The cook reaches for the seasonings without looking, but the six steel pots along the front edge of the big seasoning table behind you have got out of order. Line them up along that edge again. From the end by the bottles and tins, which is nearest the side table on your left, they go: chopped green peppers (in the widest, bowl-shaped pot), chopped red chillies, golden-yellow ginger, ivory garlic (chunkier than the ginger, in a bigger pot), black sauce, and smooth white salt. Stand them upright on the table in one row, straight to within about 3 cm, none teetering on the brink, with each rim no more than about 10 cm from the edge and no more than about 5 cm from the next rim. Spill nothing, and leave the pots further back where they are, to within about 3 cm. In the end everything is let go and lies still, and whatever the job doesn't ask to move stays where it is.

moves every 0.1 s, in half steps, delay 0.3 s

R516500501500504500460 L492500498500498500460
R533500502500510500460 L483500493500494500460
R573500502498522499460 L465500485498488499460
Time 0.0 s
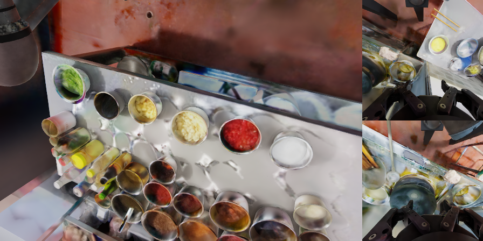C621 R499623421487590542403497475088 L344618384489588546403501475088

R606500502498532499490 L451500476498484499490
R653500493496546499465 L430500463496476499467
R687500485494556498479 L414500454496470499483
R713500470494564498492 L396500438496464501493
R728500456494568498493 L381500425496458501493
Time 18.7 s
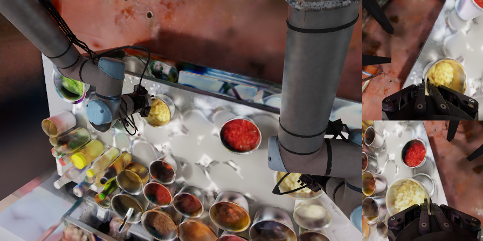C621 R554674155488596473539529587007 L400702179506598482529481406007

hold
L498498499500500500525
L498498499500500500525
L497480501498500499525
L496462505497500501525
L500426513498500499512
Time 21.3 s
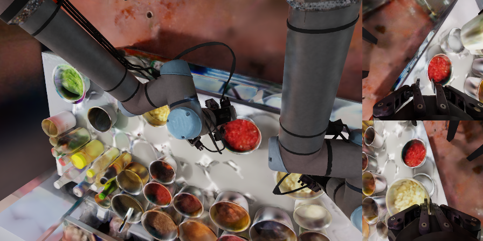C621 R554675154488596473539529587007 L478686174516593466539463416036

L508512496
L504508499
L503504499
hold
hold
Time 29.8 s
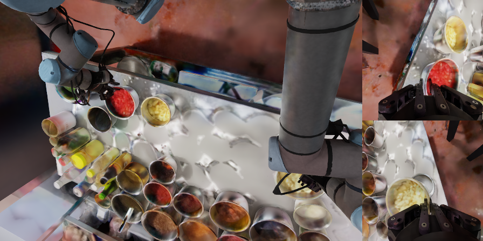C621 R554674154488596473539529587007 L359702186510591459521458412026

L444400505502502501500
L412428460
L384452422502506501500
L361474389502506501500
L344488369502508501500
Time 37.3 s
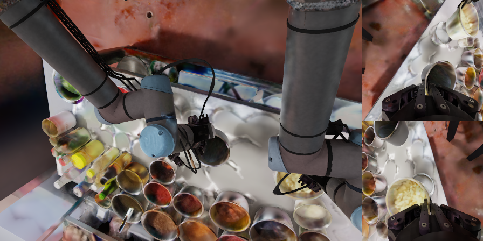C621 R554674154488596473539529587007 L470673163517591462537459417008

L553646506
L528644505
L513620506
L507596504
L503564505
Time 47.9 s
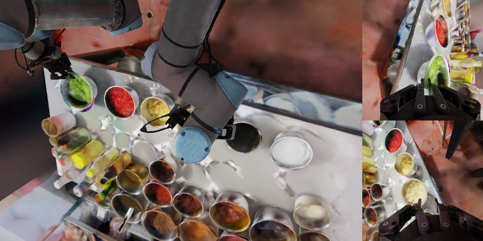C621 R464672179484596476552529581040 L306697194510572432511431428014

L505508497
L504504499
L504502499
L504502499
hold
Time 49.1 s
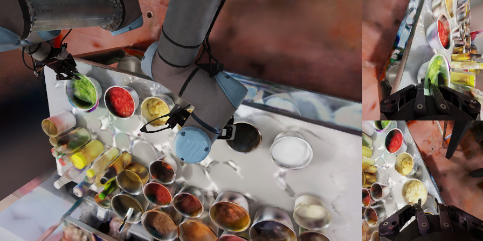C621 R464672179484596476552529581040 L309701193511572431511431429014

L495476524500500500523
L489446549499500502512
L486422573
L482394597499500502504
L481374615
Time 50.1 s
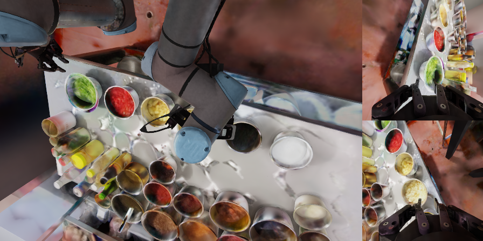C621 R464672179484596476552529581040 L306685209511572432511431429040

L496460534
L497476518
L497488510
L496492505
L497496503
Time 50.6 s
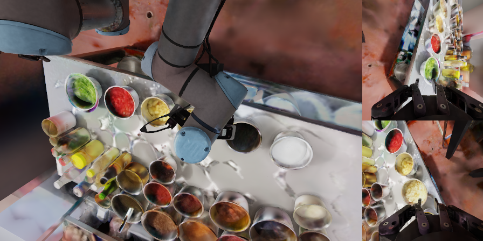C621 R464672179484596476552529581040 L305673220510572432511431429041

L497496501
hold
hold
hold
hold
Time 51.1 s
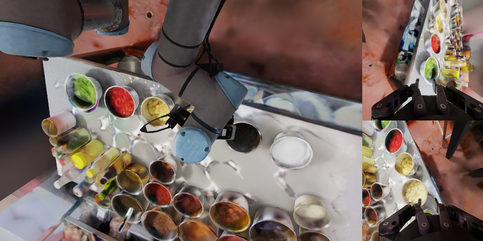C621 R464672179484596476552529581040 L305672221510572431511431429041

hold
hold
hold
hold
hold
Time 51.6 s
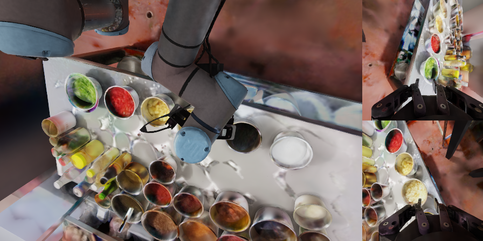C621 R464672179484596476552529581040 L305671221510572431511431429041

hold
hold
hold
hold
hold
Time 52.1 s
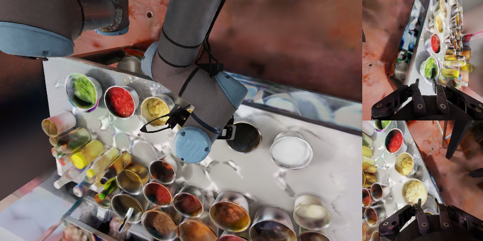C621 R464672179484596476552529581040 L305671221510572431511431429041

hold
hold
hold
hold
hold
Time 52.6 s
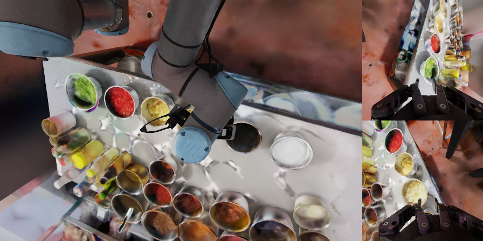C621 R464672179484596476552529581040 L305671221510572431511431429041

done
